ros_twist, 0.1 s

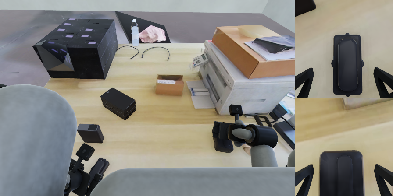R 411 -296 49, 57 -12 -81, -20 -98 1, 88. L 243 263 41, 49 -23 -84, -43 -90 0, 89. Base. Camera 64 57 622, 70 -1 -72, -1 -100 0

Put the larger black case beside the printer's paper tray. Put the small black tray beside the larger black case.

right_twist: {linear: {x: 0.002, y: -0.008, z: -0.055}, angular: {x: 0.00, y: -0.03, z: -0.03}}
right_gripper: {position: 0.090}
left_twist: {linear: {x: -0.008, y: -0.023, z: -0.063}, angular: {x: -0.06, y: 0.02, z: -0.01}}
left_gripper: {position: 0.090}
cmd_vel: {linear: {x: 0.000, y: 0.000}, angular: {z: 0.00}}
